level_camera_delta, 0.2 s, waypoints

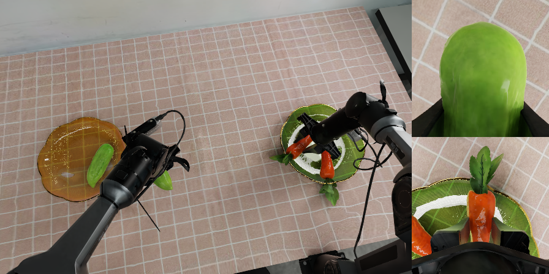R 292 722 238, -28 96 -6, -62 -13 77, 30. L -120 678 153, -8 99 8, 79 2 62, 37. Camera 767, 2 94 34, 100 -2 0

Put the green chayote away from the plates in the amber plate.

R507502502500499500470 L458486502498504500463
